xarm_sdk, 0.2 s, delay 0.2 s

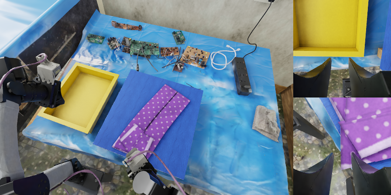R 106 19 132, 43 68 -59, 85 -52 1, 30. L 239 387 261, 56 -3 -83, -3 -100 1, 29. Camera 67 -34 814, 45 14 -88, 29 -96 0
right.set_servo_cartesian([106.4, 18.9, 131.7, 179.0, -53.7, 59.4])
right.set_gripper_position(296)
left.set_servo_cartesian([239.3, 387.4, 261.4, 179.4, -34.4, -1.5])
left.set_gripper_position(287)

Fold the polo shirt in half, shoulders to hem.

right.set_servo_cartesian([107.3, 19.4, 132.9, 179.0, -53.7, 59.8])
right.set_gripper_position(0)
left.set_servo_cartesian([239.5, 387.5, 261.1, 179.4, -34.3, -1.5])
left.set_gripper_position(291)
